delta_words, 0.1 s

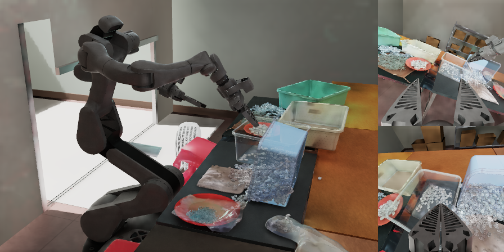R 294 634 1763, 61 79 1, -15 13 -98, 0. L 65 648 2080, 87 35 -35, -23 -33 -91, 119. Camera 827, 0 34 94, 100 0 0

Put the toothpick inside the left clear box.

R right 25 down 18 away 17 tipaway 1 cw 3 tipright 1
